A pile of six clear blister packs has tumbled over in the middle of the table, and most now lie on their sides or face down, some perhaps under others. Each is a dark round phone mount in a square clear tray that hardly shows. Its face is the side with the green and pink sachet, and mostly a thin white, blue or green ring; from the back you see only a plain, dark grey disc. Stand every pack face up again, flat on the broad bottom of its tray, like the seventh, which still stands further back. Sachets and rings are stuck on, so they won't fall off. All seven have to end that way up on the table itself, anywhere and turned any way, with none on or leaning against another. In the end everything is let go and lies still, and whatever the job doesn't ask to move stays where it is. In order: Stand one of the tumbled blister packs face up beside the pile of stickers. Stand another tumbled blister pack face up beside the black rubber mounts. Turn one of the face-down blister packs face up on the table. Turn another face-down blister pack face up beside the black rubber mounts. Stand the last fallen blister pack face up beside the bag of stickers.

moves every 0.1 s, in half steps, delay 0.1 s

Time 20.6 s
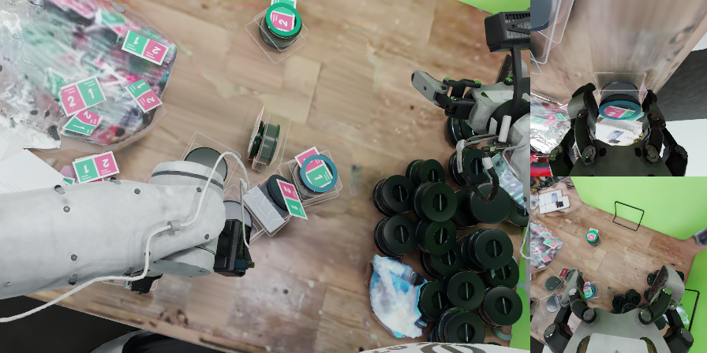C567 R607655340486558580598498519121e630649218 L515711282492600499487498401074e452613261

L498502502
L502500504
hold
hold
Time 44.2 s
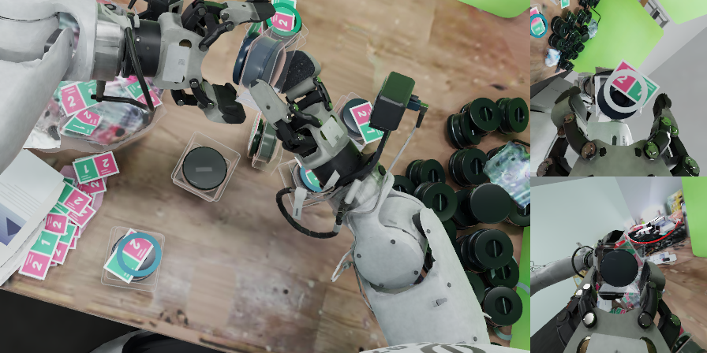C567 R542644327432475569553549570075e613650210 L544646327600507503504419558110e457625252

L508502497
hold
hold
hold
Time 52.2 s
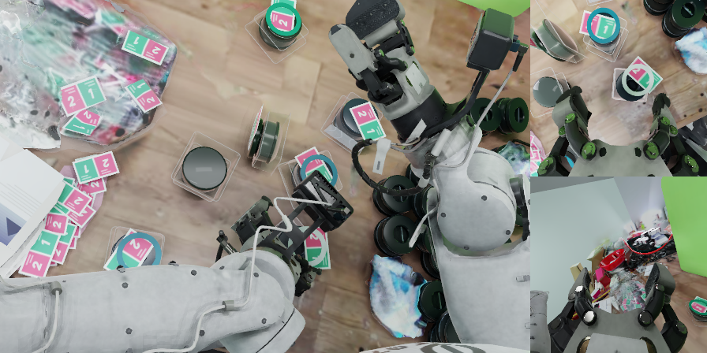C567 R556622335432474569553548570101e619650216 L560699291541578547574501433107e460628250

L459482521504488496500e468502466
L454486523504486498500e470504462
L446486527504482496500
L442486532504482496500
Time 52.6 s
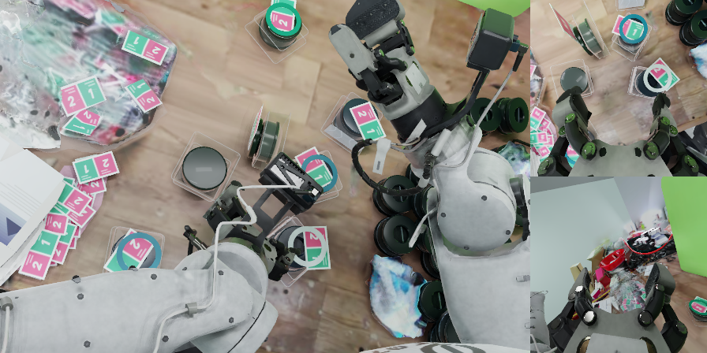C567 R556622335432474569553548570101e619650216 L550695296538575554581502441107e453627244

L442486532504482496500
L442486534506482496500
L446490531506484496500e474498462
L467494518502490496500e486504467
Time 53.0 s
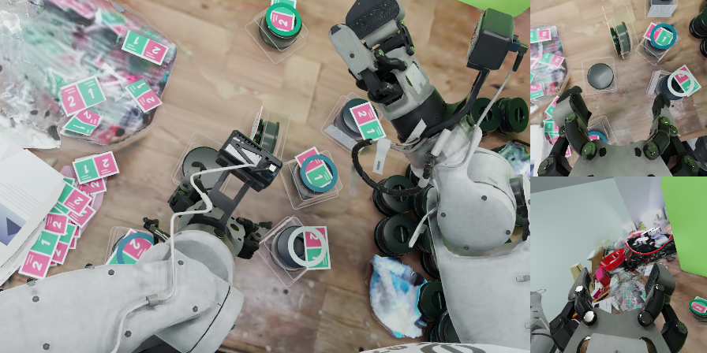C567 R556622335432474569553548570101e619650216 L541693301534573560586502449107e447625240

L473498514500492498500
L475498520502492498500
L474498522504492498500
L477502517502494498500
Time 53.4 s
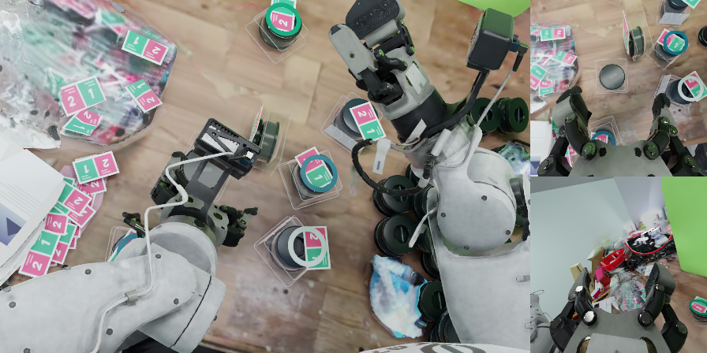C567 R556622335432474569553548570101e619650216 L536692304532571563589501454107e445625236

L483502509
L491506509e505510484
L497510510502498500500e511516487
L497516510
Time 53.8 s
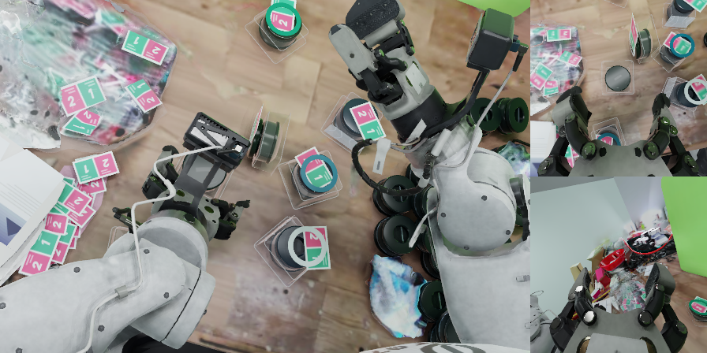C567 R556622335432474569553548570101e619650216 L534693306531570564590500456107e445626234

L499514510
L499512510
L500506506
L498502504
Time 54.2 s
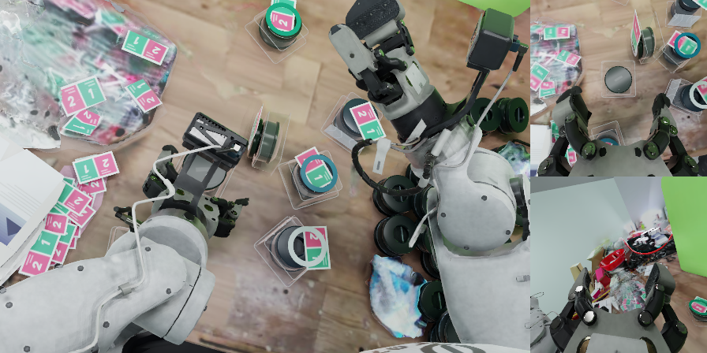C567 R556622335432474569553548570101e619650216 L534696307531570564590501456107e446627234

L498500504
L498500504
L498500504
hold
hold
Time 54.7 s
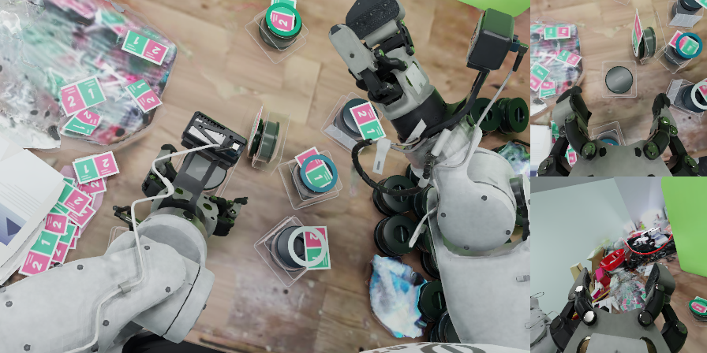C567 R556622335432474569553548570101e619650216 L534696308531570564590501456107e447628234

hold
L503514510500498500500
L507528518
L509536521498498502500
L507534518
L507528518
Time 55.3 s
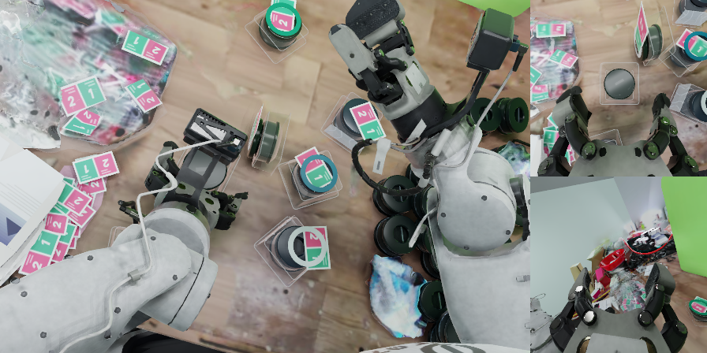C567 R556622335432474569553548570101e619650216 L535702311530571564590501457107e451630235

L505522514
L503518512
L503514510
L501512510
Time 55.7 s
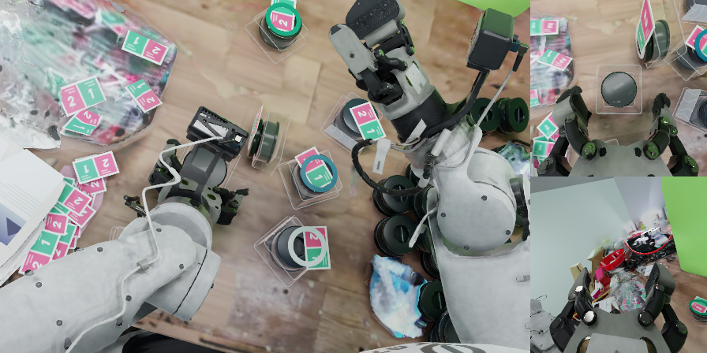C567 R556622335432474569553548570101e619650216 L536706313529571564591501458107e454632236

L501510510
L501512510500498500500
L501510510e512510495
L502506506
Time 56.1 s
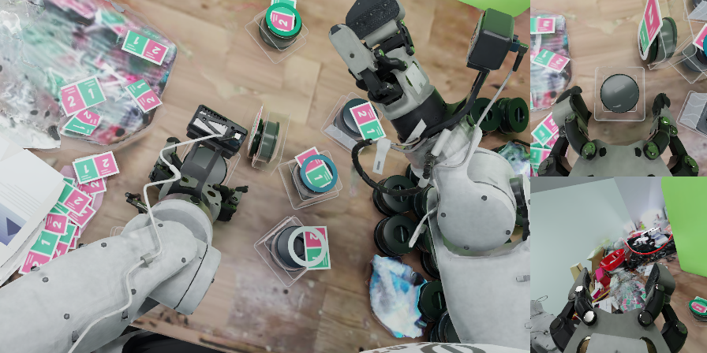C567 R556622335432474569553548570101e619650216 L537708315529571564591501458107e456633236

hold
hold
hold
hold
R498500500500500500509 L500500498500500500460
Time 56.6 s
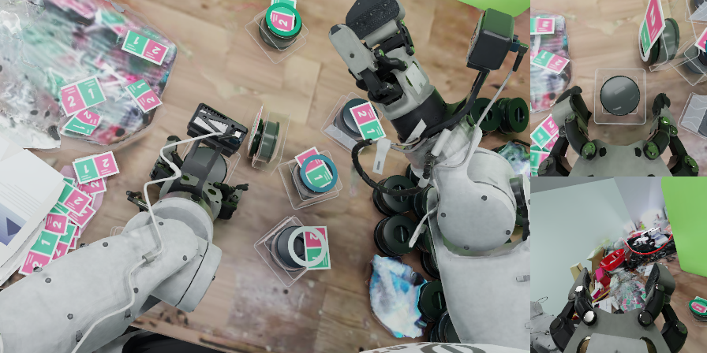C567 R556622335432474569553548570101e619650216 L537708315529571564591501458107e456633236

R498500500500500500509 L500500500500500500460
R500500500500500500506 L500500500500500500460
L500498500500500500460
L500500500500500500460
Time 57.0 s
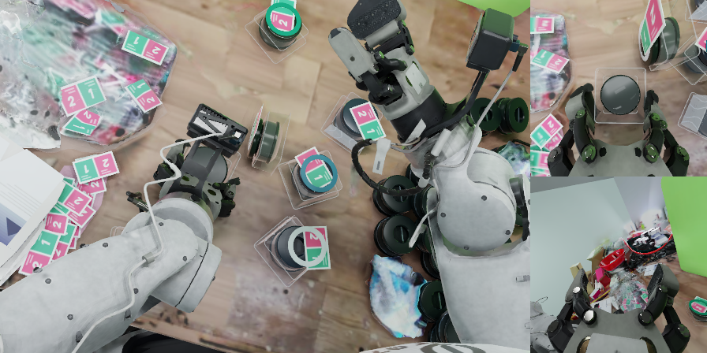C567 R556622335432474569553548570109e619650216 L537708315529571564591501458078e456633236

L500500500500500500460
R499516488502502500500 L500472500498500498490
R498534474 L500444500496500496490
R494552464502502500500 L503430508489498483490
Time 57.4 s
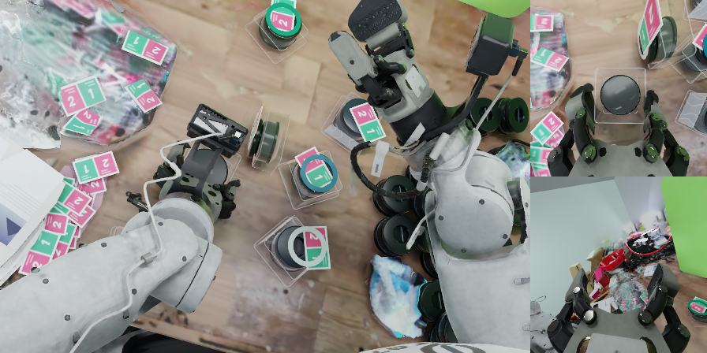C567 R556625333433473569554547570109e619650213 L537704314530572562591499458078e454632236

R495554462504504500500 L503438510480496473490
R494554464 L499442516476494470490
R494550466500502500500 L499444518476494472490
R496544470502502500500 L503442520476496472490
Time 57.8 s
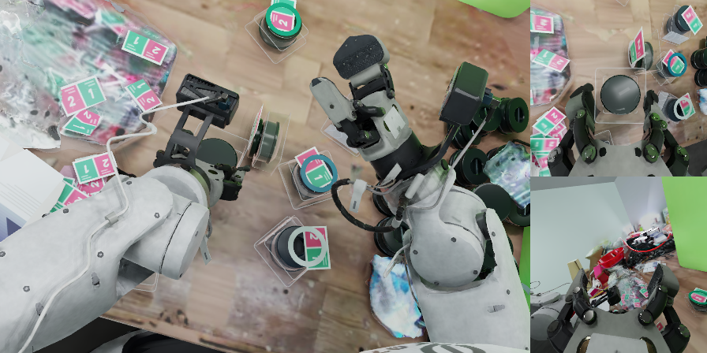C567 R555634326435471570555545570109e619649206 L538694315543575550589473464078e450629236

R496540470502502500500 L501444520476496472490
R496536474 L499444522476496470490
R496534476502502502500 L499446520476494470490
R495530480 L497448522476494472490e506502504
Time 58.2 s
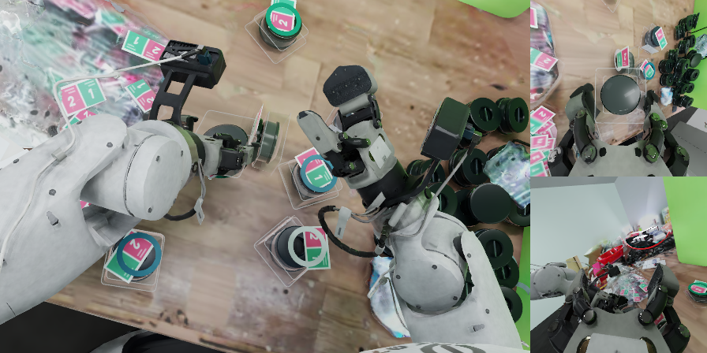C567 R554640321435470570556543570109e618648202 L539684317556574537583451472078e449627237

R493530482500502500500 L499448520476494472490
R495526482 L501450520474494472490
R495524484502500500500 L503452518474496472490
R493522486 L503448522476494470490
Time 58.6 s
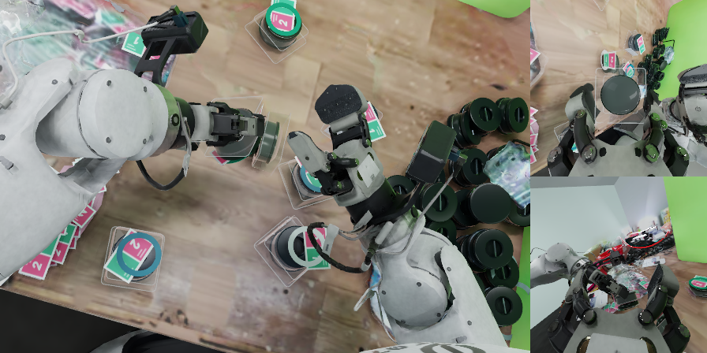C567 R553646318436469571557542570109e618647200 L540673320571566524570429488078e450628239

R491522489 L501448520474494470490
R488516495500502500500 L501448518474496472490
R488510499 L501448520474494472490
R488500505 L503448520474494470490
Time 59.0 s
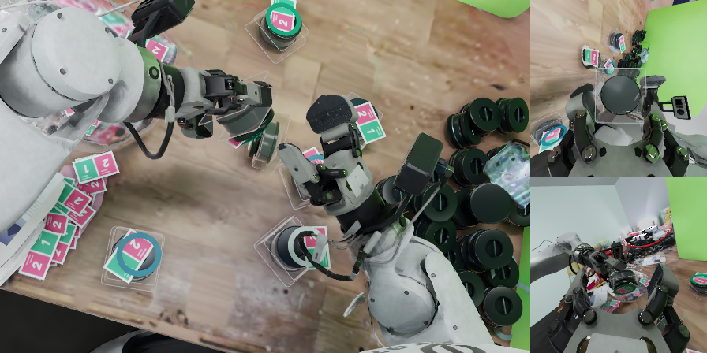C567 R551649316437469571558542570109e617647200 L541663322583553515553415506078e453628243

R489496509 L503450520474494470490
R491494509 L501454518476496474490
R491498507 L501460516479496479490
R493498508 L501466514483496481490e517506509
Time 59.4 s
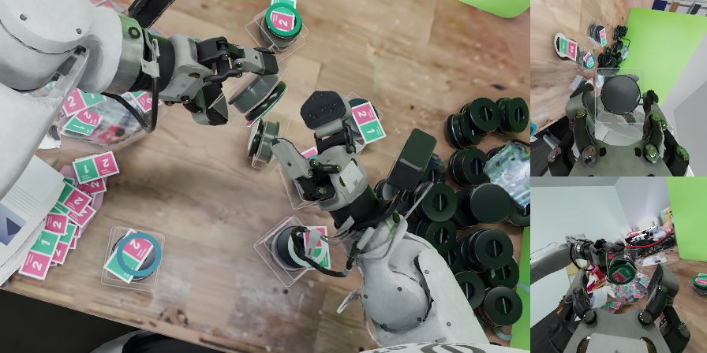C567 R550648318437468571558542570109e616648201 L541654325592539509536410523078e456629245

R496498506 L501472510487498485490
R496498504 L501478508491498487490
R496498502 L502482506493498491490
R496500502 L502484506493498491490
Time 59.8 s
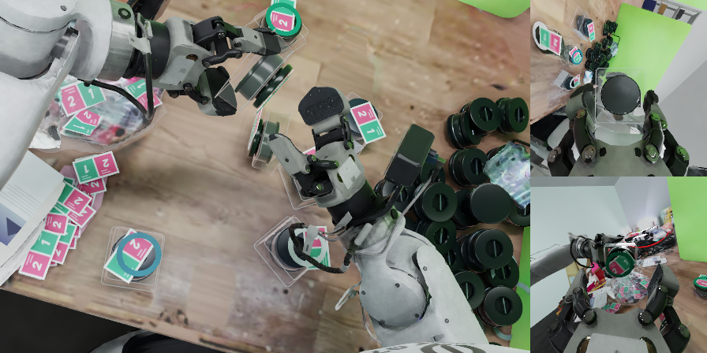C567 R549648319437468571558542570109e615648201 L542650326595532507528409531078e458629247

R498500504 L502484506493498491490
R498500504 L502484506493498491490
L502482504495500492490
R498500502 L500488504
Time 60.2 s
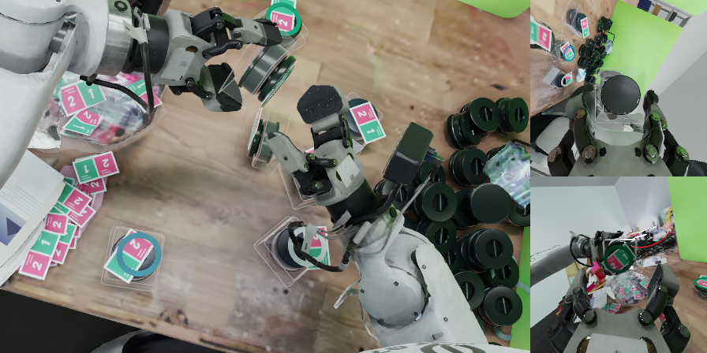C567 R549648319437468571558542570109e615648202 L542647327596527507523409535078e459630247

L500494504
hold
hold
hold
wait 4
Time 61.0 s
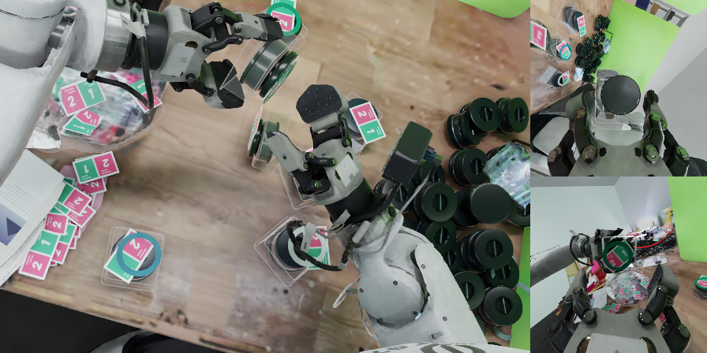C567 R549648319437468571558542570109e614648203 L542646327596526507522409536078e460629248

R489492509502500502500
R479486521
R474482528
R476484527502500500500
R478486523
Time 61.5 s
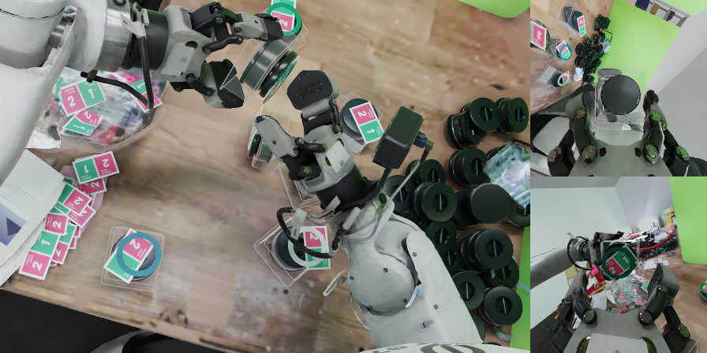C567 R544645324437467571558542570109e611649206 L542646327596526507522409536078e460629248

R483490519
R487492515
R489494511502500502500
R491494509
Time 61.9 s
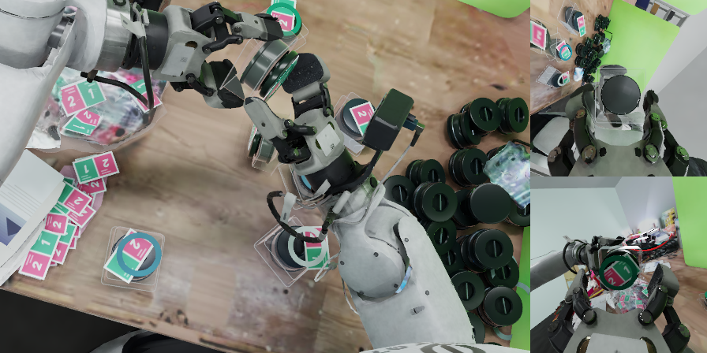C567 R541644327437467571557542571109e609650209 L542646327596526507522409536078e460629248

R491494509
R491494509
R491496509
R494496506
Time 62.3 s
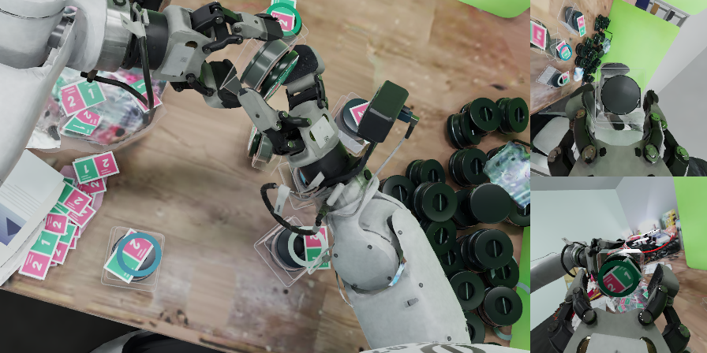C567 R540643329438466570557542571109e608650211 L542646327596526507522409536078e460629248

hold
hold
hold
hold
R500500500502500500460
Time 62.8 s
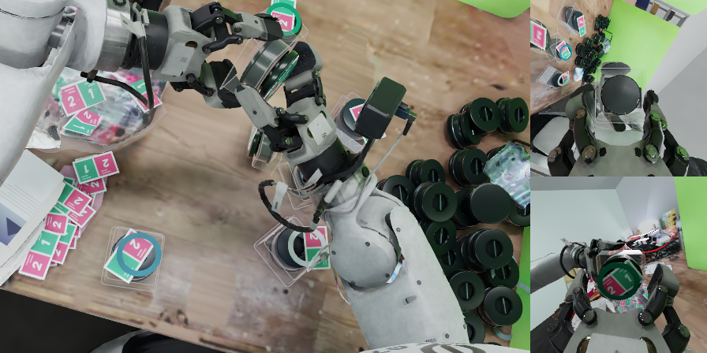C567 R539643329438466570557542571109e607650212 L542646327596526507522409536078e460629248

R502500500500500500460
R502500500500500500460
R498498496500498500460
R496500496502498500460
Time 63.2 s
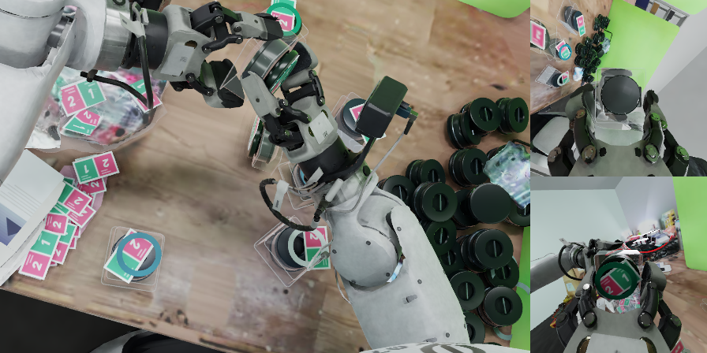C567 R540643330438466571558541570078e608650212 L542646327596525506522409536078e460629248

R498500496502500500460
R496500498500500500460
hold
hold
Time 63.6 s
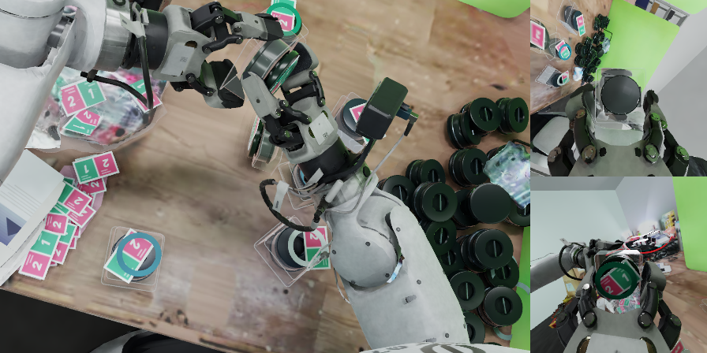C567 R540643329438466571558541571077e608650212 L542646327597525506522409536078e460630248

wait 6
L500502500500498500526
L500502500500498500526
L500502500500500500522
R506500502 L500500498498500500506
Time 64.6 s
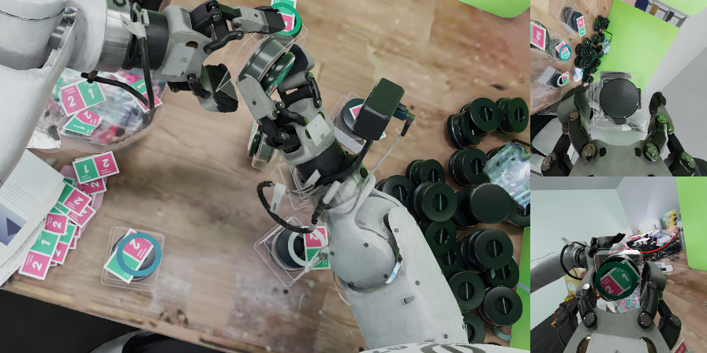C567 R539643329437466570557541571077e607650212 L542646328596525507521409536102e460630247

R506500502 L500500500
R504500502
hold
R521520515491500489490 L476498496502500504500
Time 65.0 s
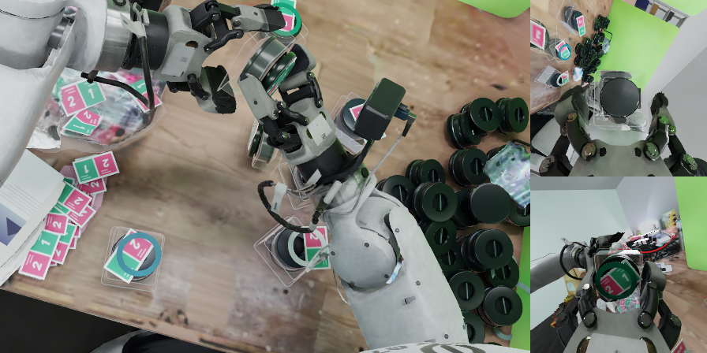C567 R539643329438466570557541571077e608650212 L542646327596526507521409536103e459629247

R538540531483502481490 L454494495505500508500
R540532527487502483490 L456494497506500506500
R538530527487502481490 L480510493509500513500
R542538533481502477490 L499530488515502521500
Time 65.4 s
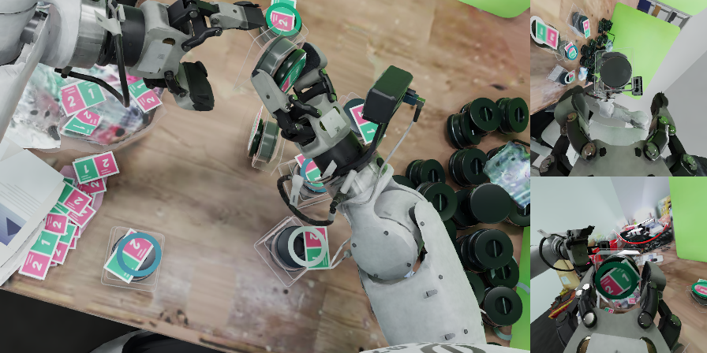C567 R546651334435483574563542566077e611650213 L535646327595531509527409532103e455628246

R538530529485502481490 L505526488513502519500
R538528527487502481490 L509526489513502517500
R544538531481502477490 L511532489515500521500
R540530529485502481490 L511528487511502519500
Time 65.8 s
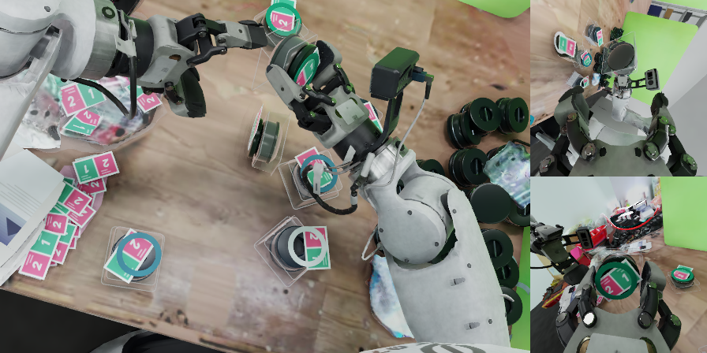C567 R552658339434500575569540560077e614651215 L536651326590542512538411523103e453628244

R538526531487500481490 L513526487513502519500
R542538533481500477490 L515532491517502521500
R540530531485502481490 L515524489513502517500
R538528531487502481490 L515526489511502519500
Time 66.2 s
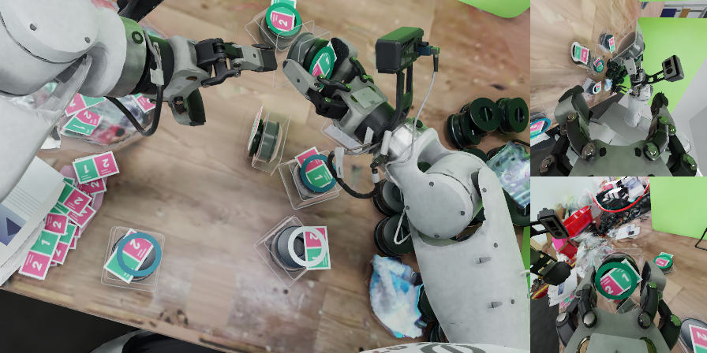C567 R561666345436521574576536554077e618651221 L539657324583553516552415513103e452628243

R544540533481502477490 L515530489515500523500
R540532531485502481490 L515524489513502517500
R538528531485502481490 L515524487513502517500
R542540533481502477490 L515532491515502521500
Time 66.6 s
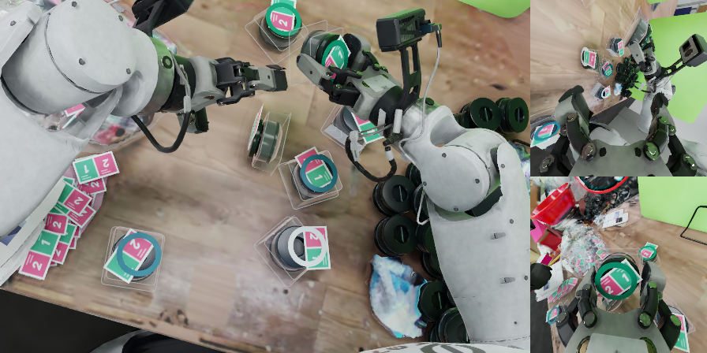C567 R568674350441539571581532549077e620650228 L541662323575562523563423505103e452628242

R538530531487502481490 L517524487511502517500
R538530531485500481490 L517524489513502519500
R544542531479500477490 L517528491517502521500
R538530531485502479490 L519522489513502517500
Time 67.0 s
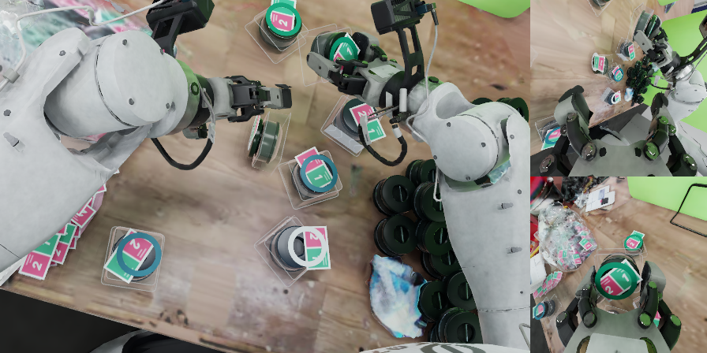C567 R577683355449557565586525545077e622649236 L544668322565570529574433497103e453628242

R536530530487502479490 L519524489513502519500
R542540533481502477490 L521530489517502523500
R534528526485502483490 L519520489511502515500
R530522528489500485490 L519522489513502517500
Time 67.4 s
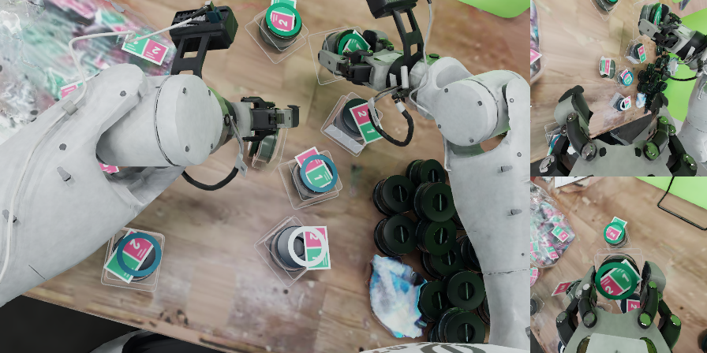C567 R584689361458570559589518541077e623646246 L547673320556575535582443491103e455629243

R536536526485500481490 L516530493518500525500
R542538529483502479490 L527536484518504525500
R536532528483502479490 L525534488518504525500
R530528526485500481490 L521532489517502523500
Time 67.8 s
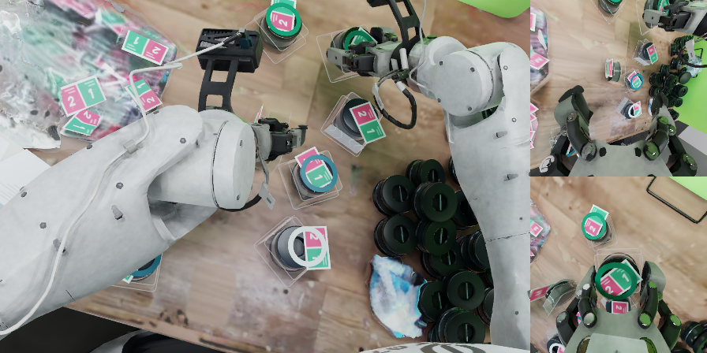C567 R590696364468580551591512540077e623643255 L549679319544578545590458485103e458630245

R525526524487500485490 L521530491515502521500
R525530522487500485490 L518532493517502523500
R523530520489502485490 L516530493517502523500e538520498
R515518515493500489490 L512524493509502515500e533520490
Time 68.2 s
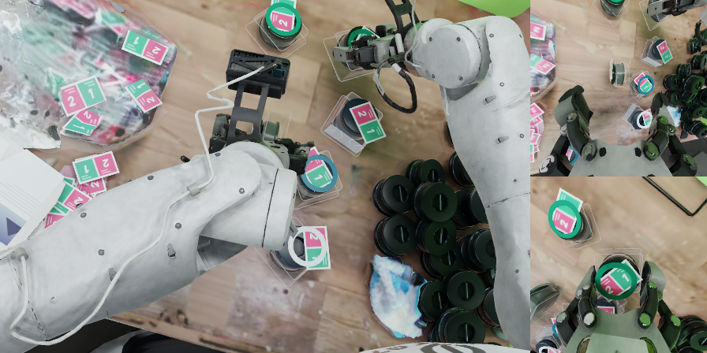C567 R596704369479588542592504538077e621637265 L553685319530577556595479479103e463632247

R507516511494500494490 L511526491505500510500
R507518509494500494490 L506522500507498512500
R506520506496500494490 L510520497507500512500
R504510506 L506510500506502506500e521516485
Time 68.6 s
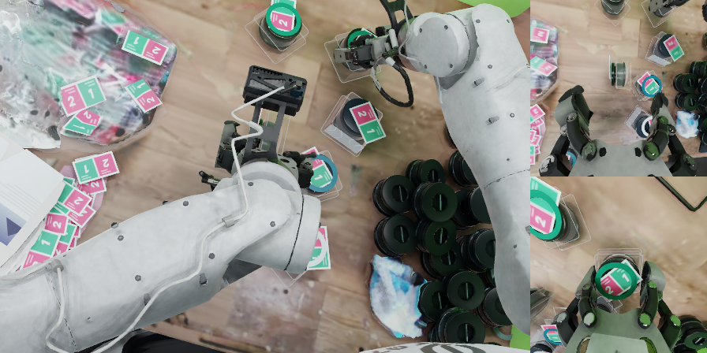C567 R598708370483591539593501538077e619634269 L555689318524577560597487478103e468635246

R502508502 L502510502e518518475
R500510502 L500516500
R500512502 L500514504500498502500
R500512502498500498490 L502510506
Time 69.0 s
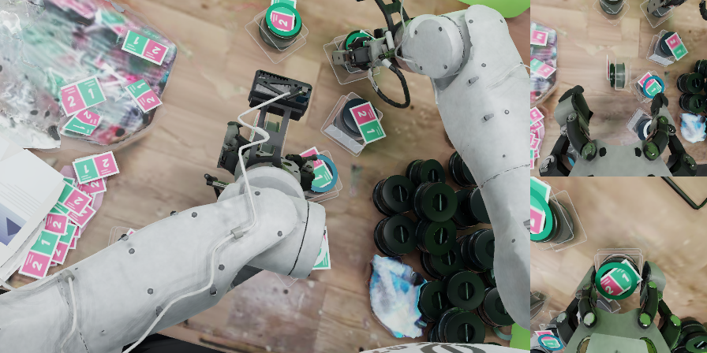C567 R598710370483591539593501538077e618633270 L556691319523576560597488477103e471637243

R500512504 L502512506e519516479
R498506504 L500508502e520518473
L498508496
hold
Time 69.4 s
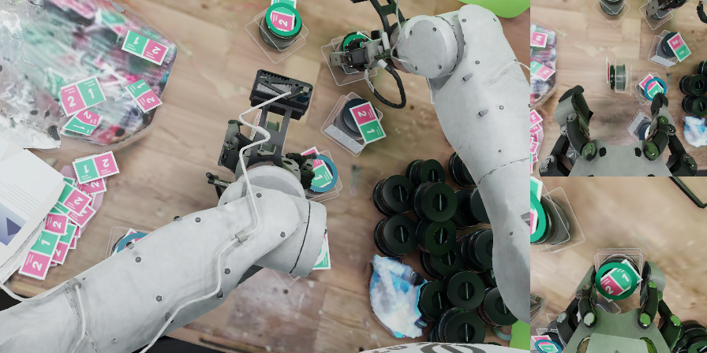C567 R598711370484591538593501537077e618632272 L556692319523576561597489477103e473639241

hold
hold
hold
R500500500500500500526 L504512506500500502477
R500500500500500500526 L509524513500500504477
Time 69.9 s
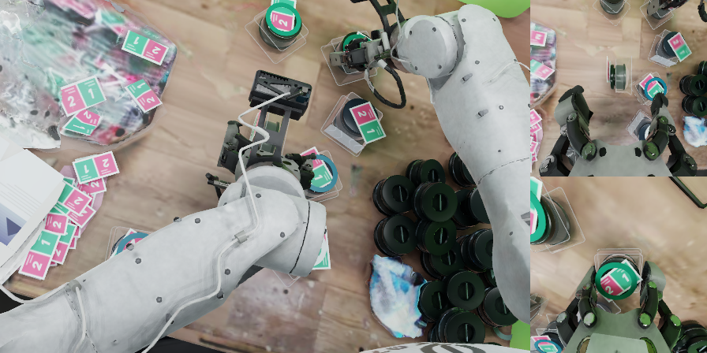C567 R598711371484591538593501538078e618632271 L556693319523576561597489478099e474639241

R502484496500500500523 L509526515500498504485
R502468494500500500505 L507524514500498504500e533510490
R498450494500498504500 L505524512e531512486
R492440493497496508500 L504526506498498502500
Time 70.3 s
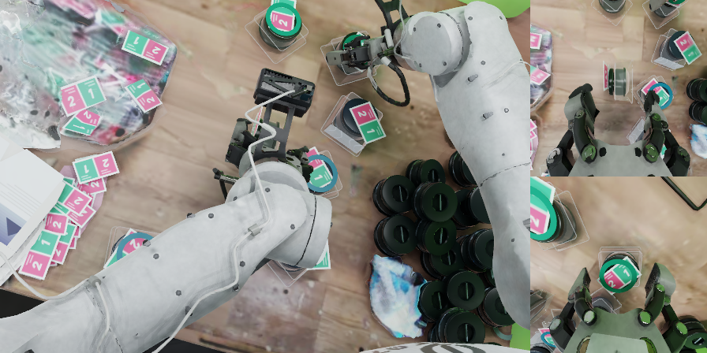C567 R597706369483591537592502538102e619633270 L558698322520577561597492478081e480640240

R478436501497494510500 L501522508
R468438506497492512500 L503516510
R474458506499494508500 L501510508
R469458508499494508500 L502508506e517506487
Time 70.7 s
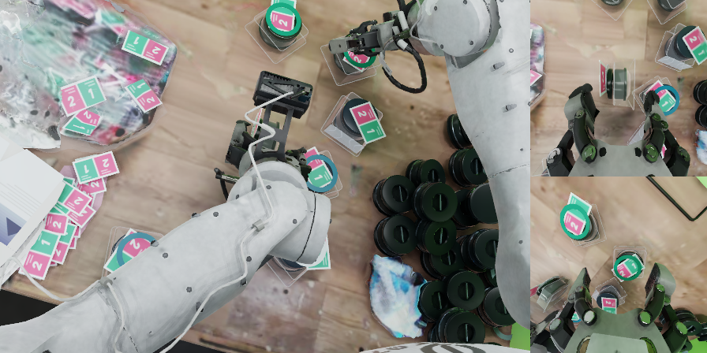C567 R592695370475590535590508543102e619632271 L558702324519577560597493479081e483641239

R458454505497492510500 L501508508e519508485
R465460510499494508500 L500510500
R469464510500496506500 L500510502
R468466506495496508500 L502508504
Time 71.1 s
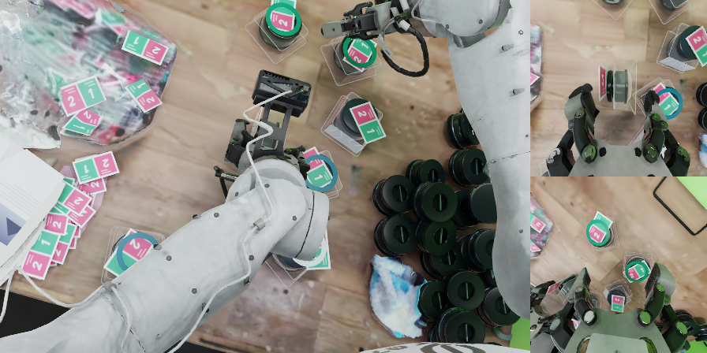C567 R586688370469590532588514546102e617630273 L559703325519577561597493479081e485642238

R463462508497494508500 L502508504
R482476505 L500504504
R486482503500498504500 L500502502
R484482503498498506500 L502502504
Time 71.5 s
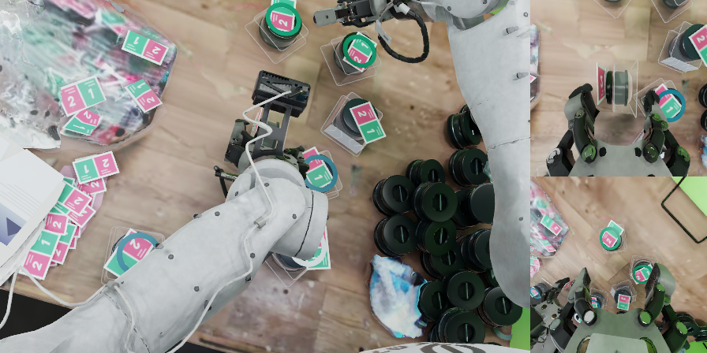C567 R580683371465589530586518548102e615628275 L559705325519577560597493479081e486642238

R482480505e505486512 Le511504493
R486484503500498502500e509488509 Le511504491
R494490504500496500500 L500502498
R496490504 L498504500
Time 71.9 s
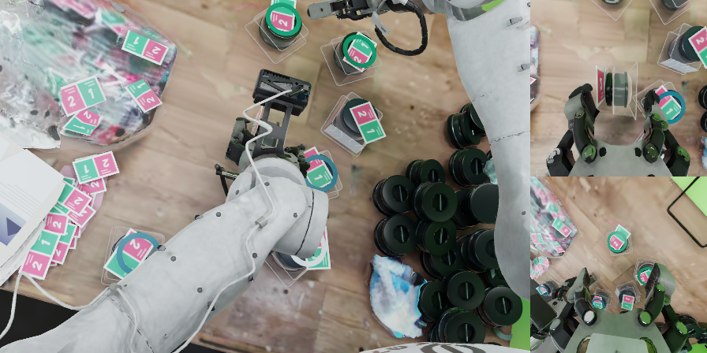C567 R577680372462588528584520550102e615626277 L559705325519577561597493479081e487642237

R494488504
R490488501500498502500 L500502502
R490490501
R496494500
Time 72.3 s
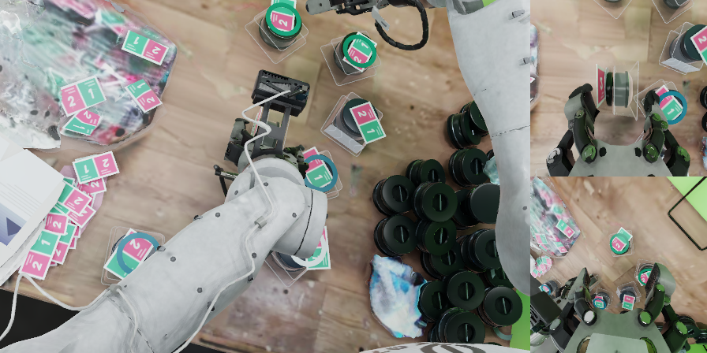C567 R576678372461588528584521550102e615625278 L559705325519577561597493479081e487642237

hold
hold
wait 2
L500500500500500500460
L500500500500500500460
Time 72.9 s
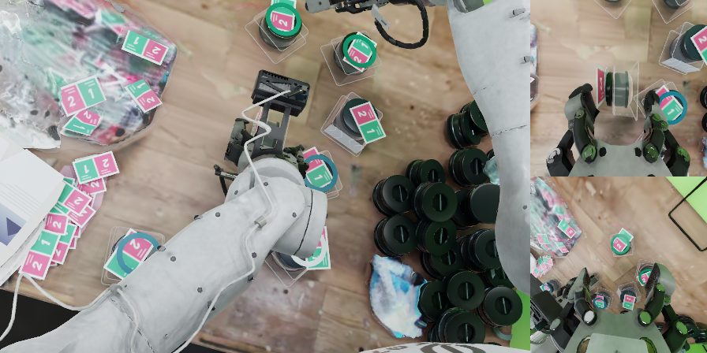C567 R575678372461588528584521551102e615625278 L559705326519577561597493479075e487642237

L500500500500500500460
L500500500500500500460
L500500500500500500460
L500500500500500500460
